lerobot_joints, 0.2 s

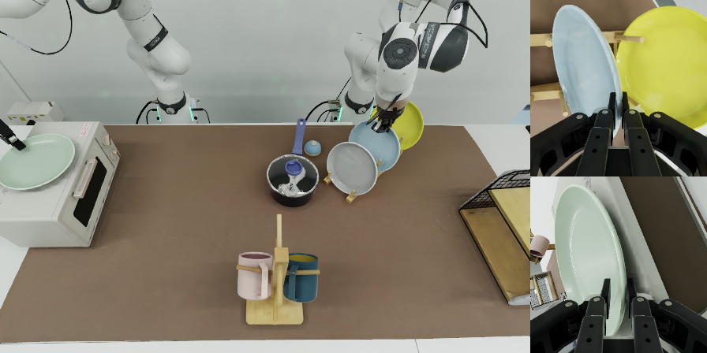R joints -26 13 -35 -107 53 87 -39, 442 -739 220, 46 64 -62, -34 -51 -79, 19. L joints -54 -24 30 -131 22 90 112, 361 376 206, -25 31 -92, -59 71 39, 9. Camera 1043 -39 889, -58 2 -81, 2 100 1
{"right_j1.pos": -26.4, "right_j2.pos": 12.6, "right_j3.pos": -34.7, "right_j4.pos": -107.0, "right_j5.pos": 52.5, "right_j6.pos": 87.3, "right_j7.pos": -38.8, "right_grip.pos": 22, "left_j1.pos": -54.2, "left_j2.pos": -23.6, "left_j3.pos": 29.8, "left_j4.pos": -130.8, "left_j5.pos": 22.0, "left_j6.pos": 89.5, "left_j7.pos": 111.8, "left_grip.pos": 10}

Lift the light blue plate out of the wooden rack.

{"right_j1.pos": -27.2, "right_j2.pos": 13.9, "right_j3.pos": -34.9, "right_j4.pos": -105.0, "right_j5.pos": 51.9, "right_j6.pos": 85.8, "right_j7.pos": -39.0, "right_grip.pos": 22, "left_j1.pos": -54.1, "left_j2.pos": -25.7, "left_j3.pos": 28.9, "left_j4.pos": -129.8, "left_j5.pos": 21.6, "left_j6.pos": 87.2, "left_j7.pos": 111.8, "left_grip.pos": 0}
